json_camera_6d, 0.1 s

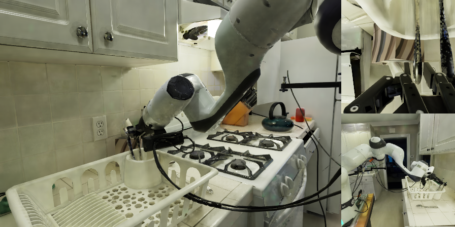R -120 85 765, -43 44 79, -85 11 -52, 22. Camera 365, -2 -99 -15
{"arm": {"position": [-0.120, 0.085, 0.765], "rotation": [0.312, 0.892, -0.326, -0.847, 0.106, -0.522], "gripper": 0.022}}

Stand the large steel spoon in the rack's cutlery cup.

{"arm": {"position": [-0.114, 0.078, 0.753], "rotation": [0.310, 0.890, -0.334, -0.847, 0.099, -0.523], "gripper": 0.039}}
